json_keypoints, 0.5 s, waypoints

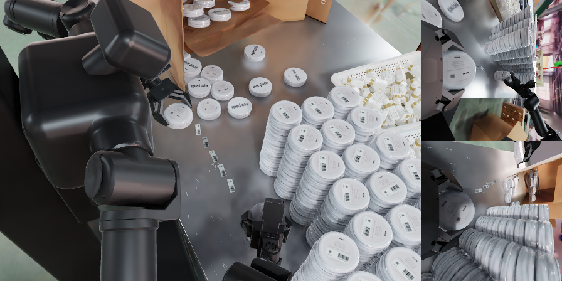R 313 -212 100, 40 71 -57, 87 -49 0, 89. L 187 163 167, 35 -74 -57, -90 -43 0, 89. Camera 16 -551 1016, 22 56 -80, 93 -35 1
{"right": {"points": [264.7, -297.3, 169.0, 265.8, -184.6, 100.6, 360.5, -238.5, 100.2]}, "left": {"points": [144.0, 251.5, 235.4, 137.4, 138.9, 167.1, 235.8, 186.3, 166.8]}}

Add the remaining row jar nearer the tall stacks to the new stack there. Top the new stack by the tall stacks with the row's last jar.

{"right": {"points": [264.8, -296.2, 166.1, 258.6, -179.5, 97.4, 368.6, -241.9, 97.8]}, "left": {"points": [144.0, 251.5, 235.3, 153.8, 146.8, 167.0, 219.4, 178.4, 166.9]}}
